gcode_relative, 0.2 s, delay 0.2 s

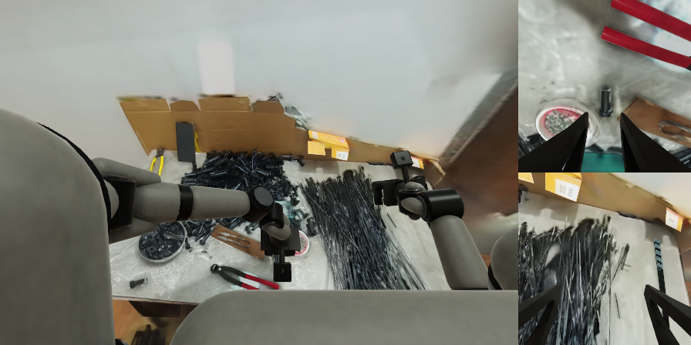R 519 -345 165, 74 -13 -66, 1 -98 20, 89. L 362 -4 55, 0 0 -100, 2 100 0, 33. Base. Camera 67 62 700, 69 -1 -72, 0 -100 2

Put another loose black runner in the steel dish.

T2 G91 G1 X-2.1 Y-2.2 Z-8.7 A-0.2 B0.1 C-0.2 S34.2
